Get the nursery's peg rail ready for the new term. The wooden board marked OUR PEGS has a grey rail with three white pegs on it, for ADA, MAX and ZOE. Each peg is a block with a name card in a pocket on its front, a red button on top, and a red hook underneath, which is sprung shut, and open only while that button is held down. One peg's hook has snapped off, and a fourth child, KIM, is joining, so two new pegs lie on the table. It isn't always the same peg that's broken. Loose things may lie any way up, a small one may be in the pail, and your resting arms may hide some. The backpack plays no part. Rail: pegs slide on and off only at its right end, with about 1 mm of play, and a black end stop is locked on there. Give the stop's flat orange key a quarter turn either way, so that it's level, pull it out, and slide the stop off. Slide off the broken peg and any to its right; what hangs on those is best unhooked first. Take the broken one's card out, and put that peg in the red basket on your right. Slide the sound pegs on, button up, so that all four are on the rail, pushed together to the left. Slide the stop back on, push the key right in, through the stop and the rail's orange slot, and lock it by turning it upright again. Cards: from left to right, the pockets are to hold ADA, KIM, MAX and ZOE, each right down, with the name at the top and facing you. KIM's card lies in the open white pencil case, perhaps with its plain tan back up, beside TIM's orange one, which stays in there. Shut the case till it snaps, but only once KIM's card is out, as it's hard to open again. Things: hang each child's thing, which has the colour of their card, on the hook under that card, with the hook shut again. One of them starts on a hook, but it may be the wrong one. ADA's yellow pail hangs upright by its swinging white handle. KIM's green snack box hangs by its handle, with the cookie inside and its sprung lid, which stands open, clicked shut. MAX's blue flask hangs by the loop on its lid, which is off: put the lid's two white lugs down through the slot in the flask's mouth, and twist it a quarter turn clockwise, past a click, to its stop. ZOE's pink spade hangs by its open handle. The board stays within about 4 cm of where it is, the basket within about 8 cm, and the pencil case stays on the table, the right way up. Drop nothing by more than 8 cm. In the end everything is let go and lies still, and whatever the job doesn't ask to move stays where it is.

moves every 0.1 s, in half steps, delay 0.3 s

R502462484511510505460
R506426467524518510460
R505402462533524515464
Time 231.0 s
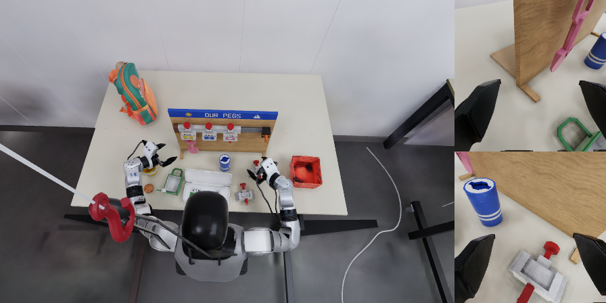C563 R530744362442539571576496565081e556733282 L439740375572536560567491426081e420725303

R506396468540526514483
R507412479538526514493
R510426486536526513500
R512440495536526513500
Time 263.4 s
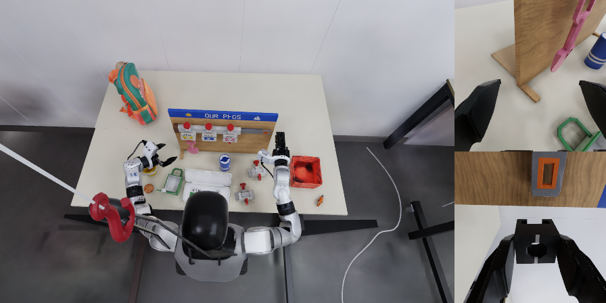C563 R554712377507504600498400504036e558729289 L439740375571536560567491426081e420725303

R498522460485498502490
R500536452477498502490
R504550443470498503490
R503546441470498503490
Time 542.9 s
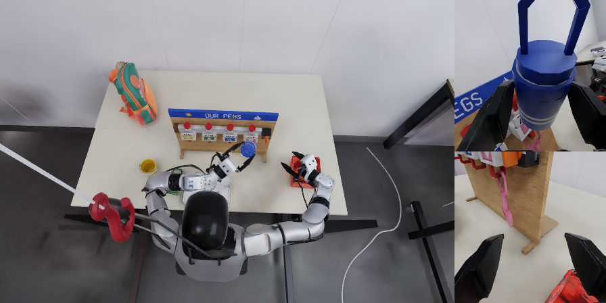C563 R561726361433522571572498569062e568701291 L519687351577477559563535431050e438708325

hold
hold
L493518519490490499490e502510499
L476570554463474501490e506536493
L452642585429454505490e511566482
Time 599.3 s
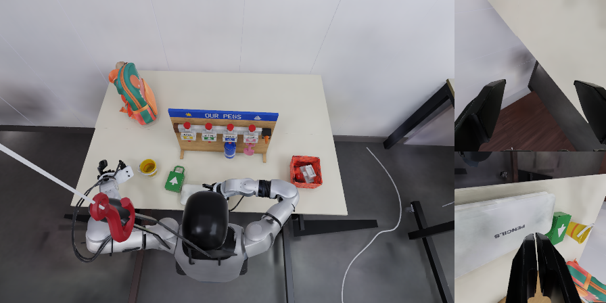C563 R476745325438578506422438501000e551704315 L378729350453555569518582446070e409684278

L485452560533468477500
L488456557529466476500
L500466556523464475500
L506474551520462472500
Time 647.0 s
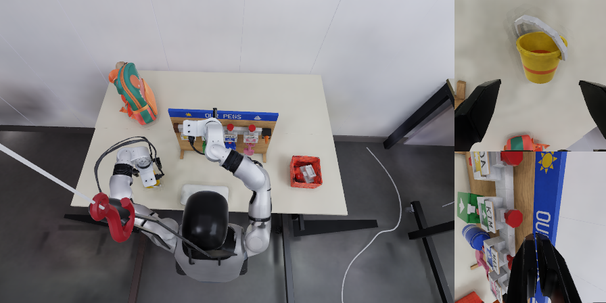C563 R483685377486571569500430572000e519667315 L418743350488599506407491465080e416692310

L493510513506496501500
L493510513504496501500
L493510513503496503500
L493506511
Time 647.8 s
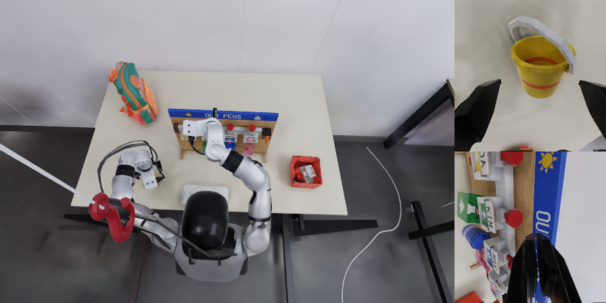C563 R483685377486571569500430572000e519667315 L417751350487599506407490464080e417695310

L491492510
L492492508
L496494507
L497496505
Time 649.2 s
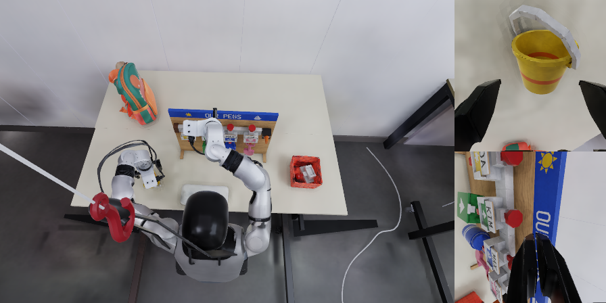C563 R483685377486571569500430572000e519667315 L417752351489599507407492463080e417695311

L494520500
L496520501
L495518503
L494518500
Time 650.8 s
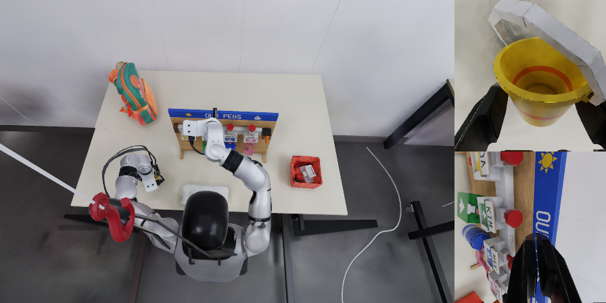C563 R483685377486571569500430572000e519667315 L415761351490599507407493463059e418699312

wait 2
L501462496499498498490
L501422494
L510428484496486484490
L517462473493476471490
L518490470490468465490
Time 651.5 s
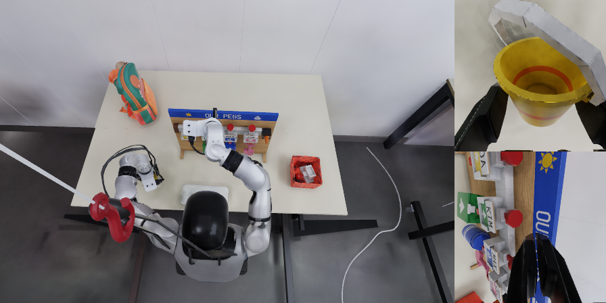C563 R483685377486571569500430572000e519667315 L414755351489599507408493462059e417698311

L519496474493468463490
L519498480493468463490
L519498482493466463490
L519498488493466463490
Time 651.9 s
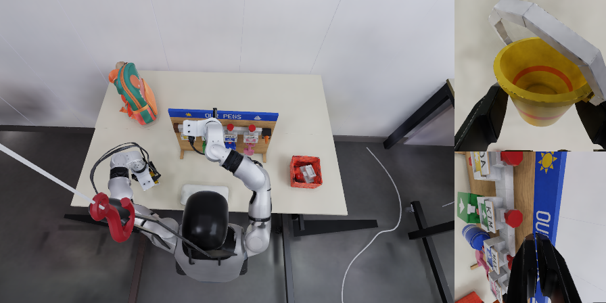C563 R483685377486571569500430572000e519667315 L416751347505600502415506448059e416696309

L519498488495466464490
L517498496495466464490
L517496498494466466490
L516494508495464464490
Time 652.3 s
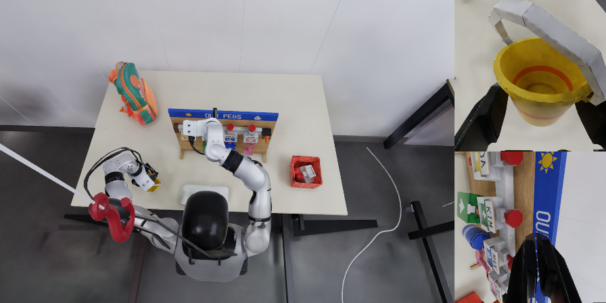C563 R483685377486571569500430572000e519667315 L419751344523597500427517434059e414697308

L516494510497464464490
L513494514497464464490
L514490516497464464490
L518490519497464464490
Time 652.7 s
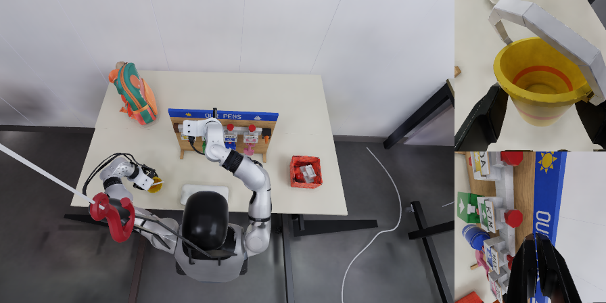C563 R483685377486571569500430572000e519667315 L422752342542591501446525420059e414701307

L514490516497464464490
L514492516497464464490
L516492517497464464490
L516492518497464464490
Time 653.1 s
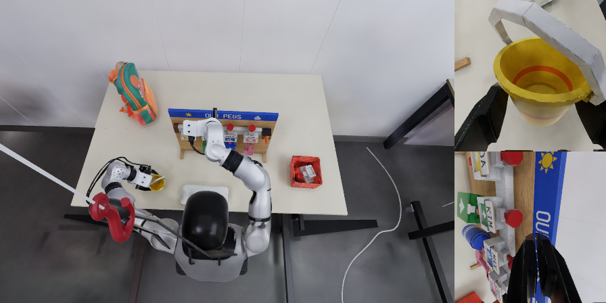C563 R483685377486571569500430572000e519667315 L424752344560580509473530409059e414707305

L514492518495464464490
L513490522495464464490
L513490524497464464490
L513492528497464464490
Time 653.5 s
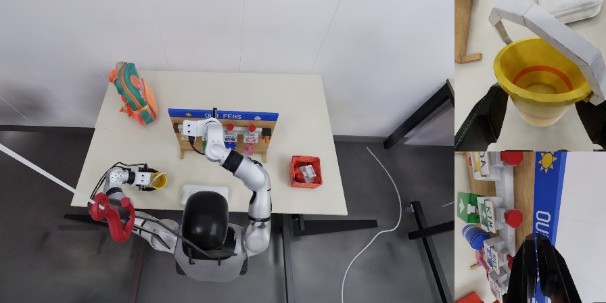C563 R483685377486571569500430572000e519667315 L427752345572567519498529404059e413709302

L513492532494464466490
L511490538494464466490
L511492538495464464490
L511494538495464464490
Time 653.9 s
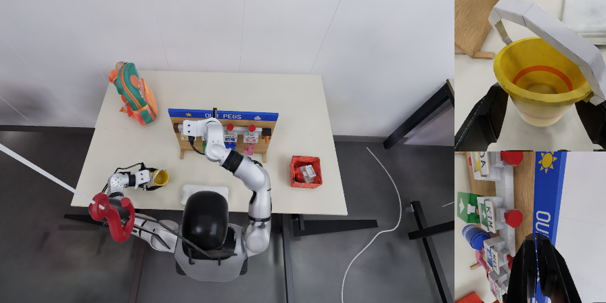C563 R483685377486571569500430572000e519667315 L429752348578554530520524405059e412711300

L510494542495464464490
L511496546494464466490
L509498548494466467490
L504498534496476476490
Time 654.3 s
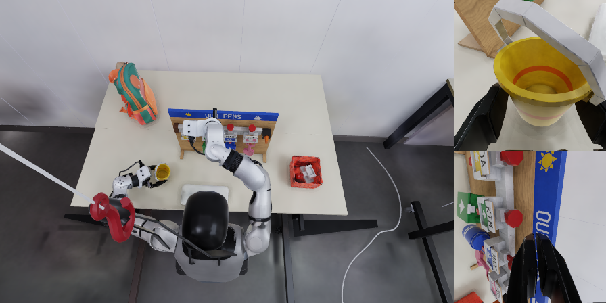C563 R483685377486571569500430572000e519667315 L432752355580538546545511412059e413714300

L497508520499486487490
L494516509501492494490
L495520505
L488514505
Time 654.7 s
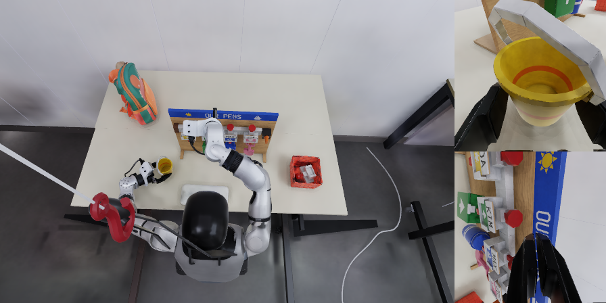C563 R483685377486571569500430572000e519667315 L435753361578528556558501419059e414717301

L488510505
L491512504
L491510504
L493508504
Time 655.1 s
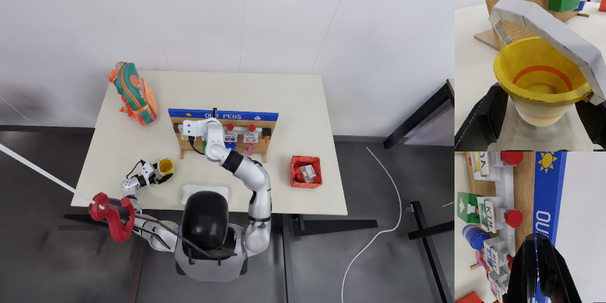C563 R483685377486571569500430572000e519667315 L435757361577527557559500420059e417721302

L493500504
L490494506
L495494503
L495494505
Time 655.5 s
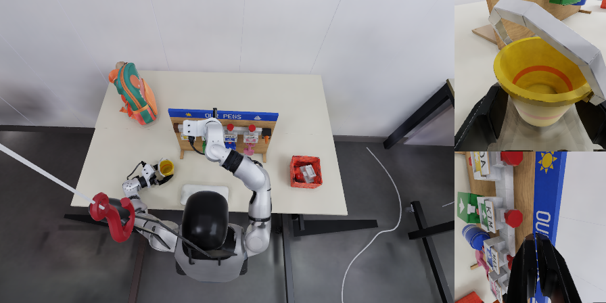C563 R483685377486571569500430572000e519667315 L434759361577527558560500420059e420725303

L497496503
L498496501
Le495498495
hold
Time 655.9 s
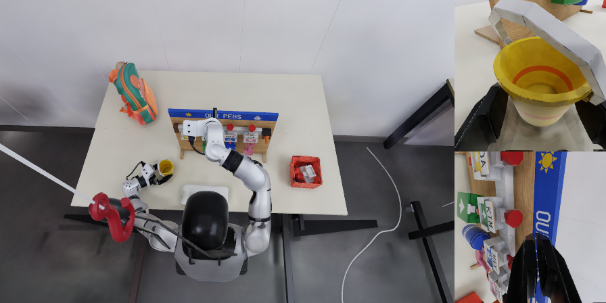C563 R483685377486571569500430572000e519667315 L434759362577527558560500420059e421725304

L499504498
hold
hold
hold
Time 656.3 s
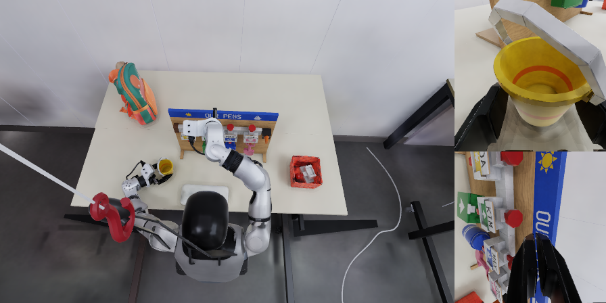C563 R483685377486571569500430572000e519667315 L434758362577526558560501420059e421725304

hold
hold
L502504500
L502510500
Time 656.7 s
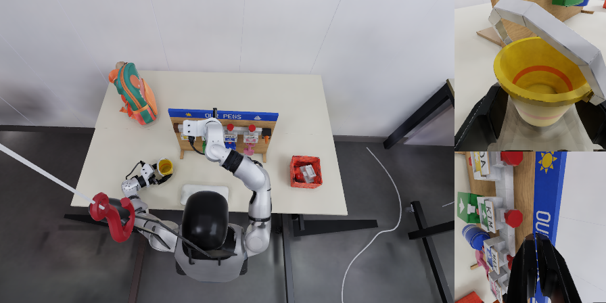C563 R483685377486571569500430572000e519667315 L434759362577527558560501420059e421725304

L500512502498498500490
L495510503
L500500500500500500490
L500500500
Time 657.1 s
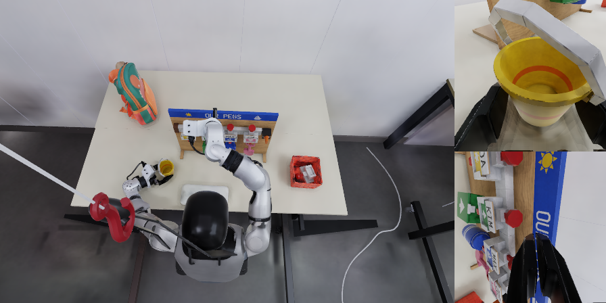C563 R483685377486571569500430572000e519667315 L435760362577527557560500420059e423727305

hold
hold
L500500500500500500514
L500500500500500500514
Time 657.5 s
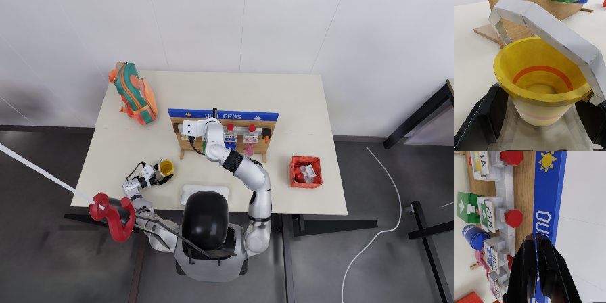C563 R483685377486571569500430572000e519667315 L434760362577527558560500420059e425728306

L500500500500500500512
hold
hold
hold
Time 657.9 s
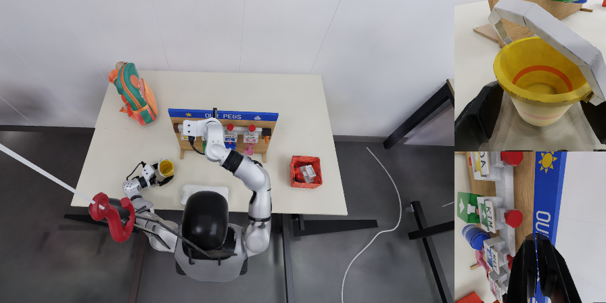C563 R483685377486571569500430572000e519667315 L434760362577527558560500420072e425728306

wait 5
L481494485500500500506
L460486471500500500506
L445474457499496498500
L441464454499490496500
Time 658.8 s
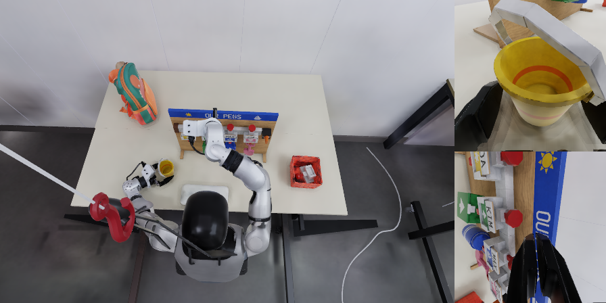C563 R483685377486571569500430572000e519667315 L434760361577527557560500420074e423727304

L458466463500492494500e441460442
L484464473498484485500
L494464482495474480500
L500462477489468477500
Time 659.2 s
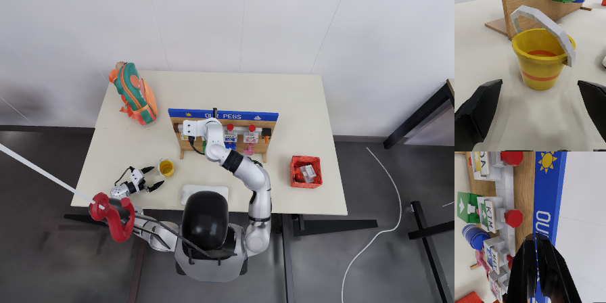C563 R483685377486571569500430572000e519667315 L422756353574529561564498423077e415721297

L508458485493464471500
L506458491494462474500
L506462491492462473500e489450462
L507460496494464476460e493454469
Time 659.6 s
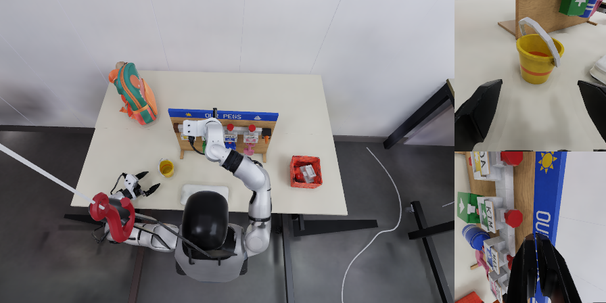C563 R483685377486571569500430572000e519667315 L420752348565526571576485436077e408711287

L510456502496464476460
L514452510498466477467
L512462503494464476486
L513464505494464476495
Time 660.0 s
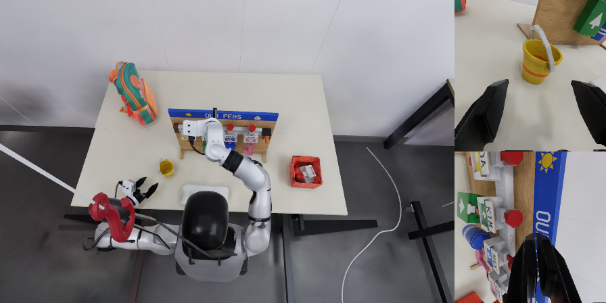C563 R483685377486571569500430572000e519667315 L420747345549525583586470458045e406702281

L518456517498466477500
L526452537506480483500
L525466539506492491500
L519486530503498495500
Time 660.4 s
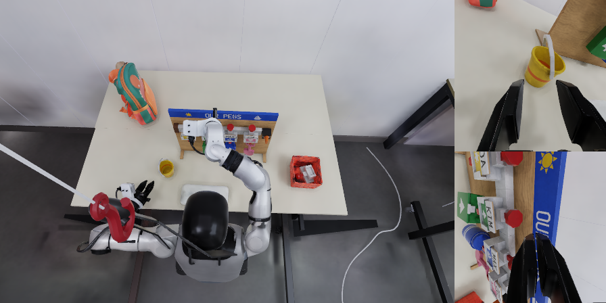C563 R483685377486571569500430572000e519667315 L419745343530527591588456484031e406696278

L514500516500498498500e498526477
L514506510e499530473
L515500514500502502500
L516492518501504502500
